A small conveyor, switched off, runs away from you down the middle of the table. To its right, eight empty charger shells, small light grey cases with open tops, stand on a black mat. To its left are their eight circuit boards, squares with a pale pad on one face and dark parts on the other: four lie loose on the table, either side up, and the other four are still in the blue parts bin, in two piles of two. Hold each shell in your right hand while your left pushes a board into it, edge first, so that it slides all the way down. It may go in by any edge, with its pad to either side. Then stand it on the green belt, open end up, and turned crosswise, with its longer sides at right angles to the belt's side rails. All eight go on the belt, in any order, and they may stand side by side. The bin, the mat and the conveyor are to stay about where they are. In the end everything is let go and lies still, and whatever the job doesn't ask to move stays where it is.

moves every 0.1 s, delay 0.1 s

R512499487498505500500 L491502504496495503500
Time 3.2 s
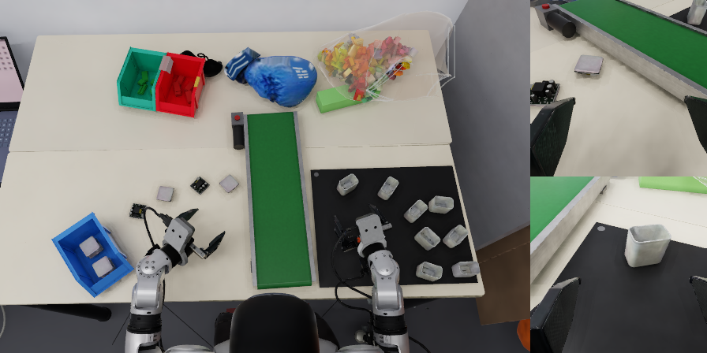C567 R546740330474535590595491530082e556728243 L463735322562532571576496435082e435725246

R523498475495511501500 L483504509493490506500
R540495458492519502493 L469505516486482511487
R549492449491524502493 L459506520482477513487
R555491442490526503491 L451510521476472513483
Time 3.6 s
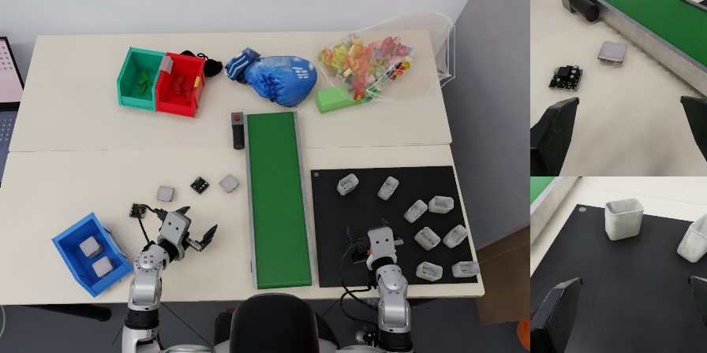C567 R555741319487541590598494517077e556727236 L456736327549545575585498447073e433723250

R557490441491527503494 L447514521473470511489
R556491441491526504492 L449516517473472509488
R555493442491526504494 L454517513473475507492
R544494452492521504495 L463515508478480505492
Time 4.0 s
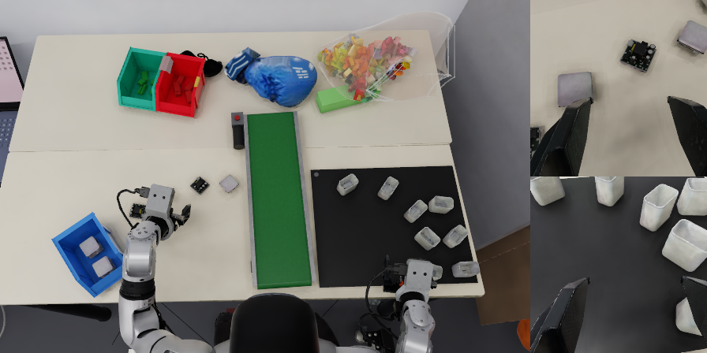C567 R577738297516552584598499482066e554725223 L439738336516572568598497479053e433716266

R534496461494517504500 L470512505483484503500
R520499476496510503500 L481509500490491502500
R510501487497505501500 L489504500495495502500
R504502494498502501500 L495500500
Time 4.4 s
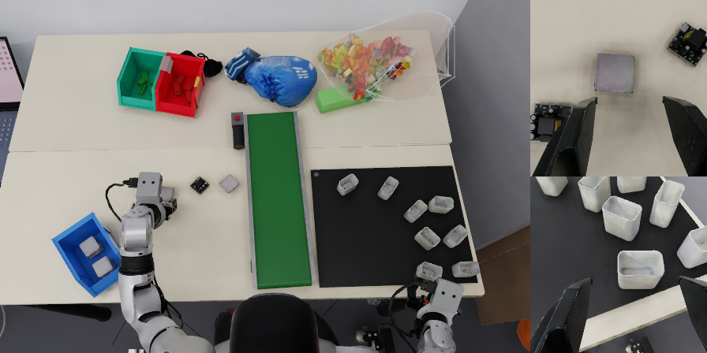C567 R584736288526556579595501468064e554723220 L432742337507582557600497493049e434711273

R503502495 L497497501
R503502495 L499497501
R502502496 L499496502
R502502497 L499496502
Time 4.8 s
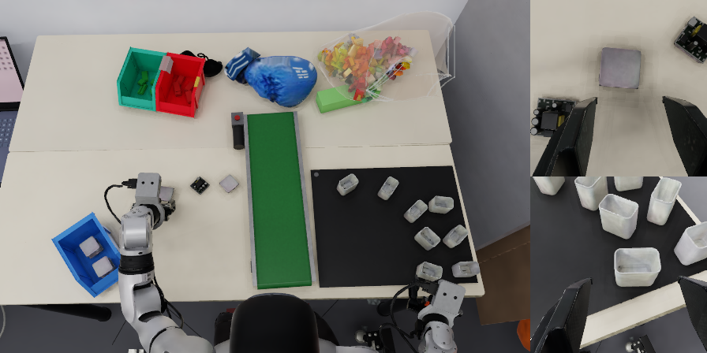C567 R585736287526557578595501468064e554723220 L432742337505582557600498494049e434711273

R501501498 L499497501
R501501498 L499499500
hold
hold
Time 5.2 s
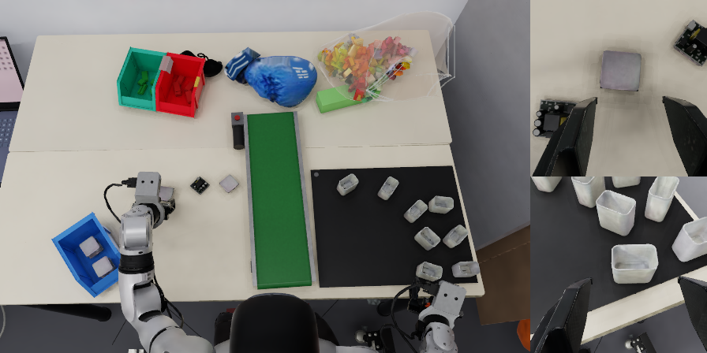C567 R585737287526558577594501467064e554723220 L432742337505582557600498494049e434711273

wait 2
R502504503 L498499500501504500500
R503509505 L495499499501507500500
R505519511 L496509504500508500500
R508526516500499499500 L499522508499507499500
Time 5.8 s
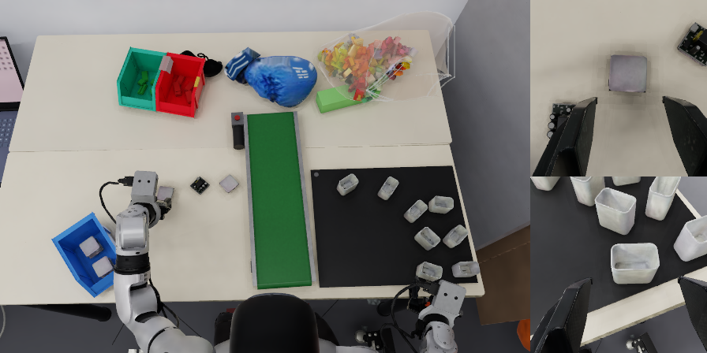C567 R586739288526558577594502467064e554723220 L430740338506581558599500489049e433709273

R508528517 L501526511499504499500
R506526517 L501524512
R504518514 L501519509
R503513511 L500515507
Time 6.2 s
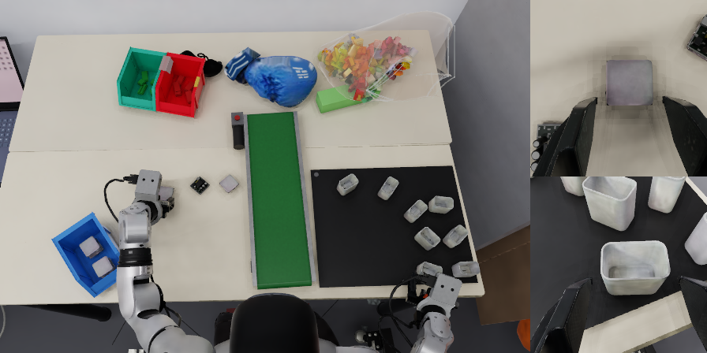C567 R588748293525558577594502467064e554725223 L430748341510581557599499485049e434709275

R502508507 L501510504
R501505505 L501507503
R501502504500500498488 L501504501500500499494
R500500503500500498488 L502502501500500499494
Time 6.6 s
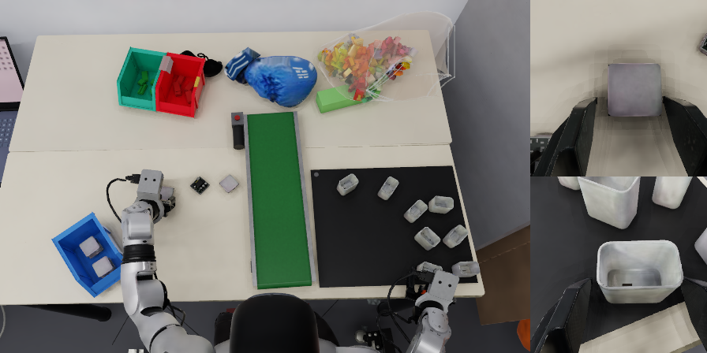C567 R589751295525559577595502468061e554725225 L430751343509581557599499485048e435709276

R500499502500500499494 L503501500
R500499502 L502501500
R500498502 L502501500
R500498502
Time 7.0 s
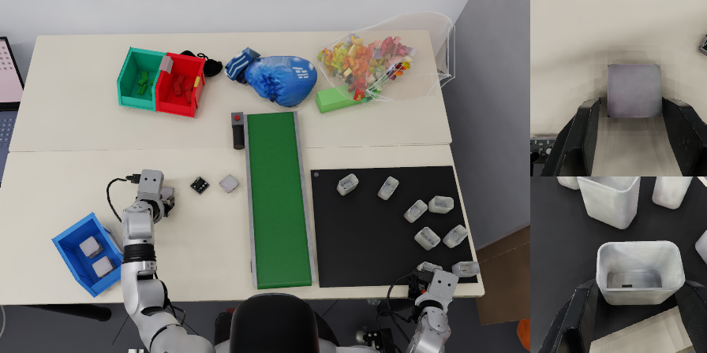C567 R589751295526558577595501467052e554726225 L430751343510581557599499485043e436709276

R500499501500499499479 L501501500500500499479
R500498501500499499479 L501501500500500500479
R500499501500499499486 L500501500500500500486
R499499501500500500486 L500501500500500500487
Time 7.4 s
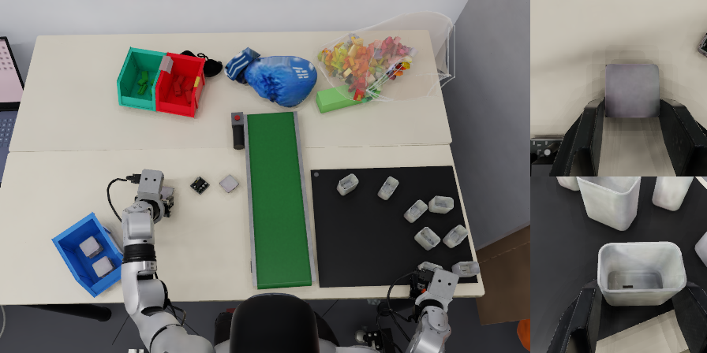C567 R589751295526559577595501468046e554726225 L430751343510581558599499485037e436709276

R499500500500500500486 L501501500500500500487
hold
hold
R499492499502500499490 L500486496
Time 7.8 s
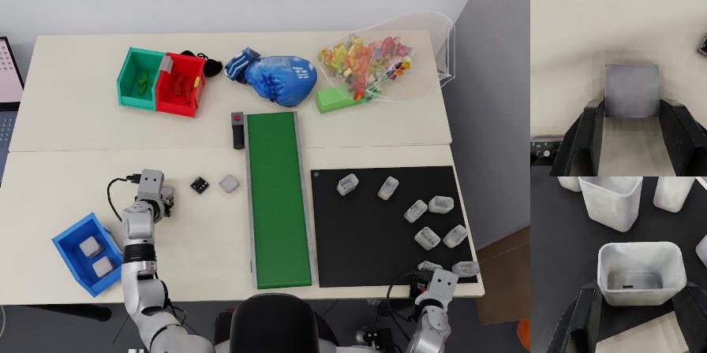C567 R589751295526558577595501468046e554725225 L430751343510581558599499485037e435709276

R499483498504500499490 L499472493
R499468496506500498490 L505464494503515509490
R498458494508500499490 L512463496506530517490
R481460501506491499490 L520471499509543525490
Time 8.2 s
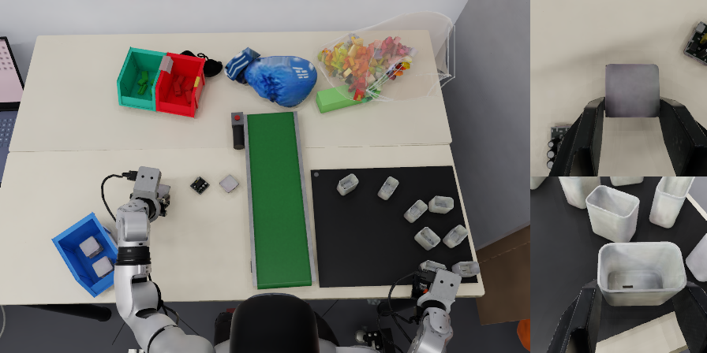C567 R588742295527553580595500468046e555724224 L431740341511580559595508471037e431706274

R466466509503482499490 L524479501511547528490
R452478515499475500490 L524483502513548530490
R447487517496472501490 L523483503514548530490
R444494518495471501490 L522483503515548531490
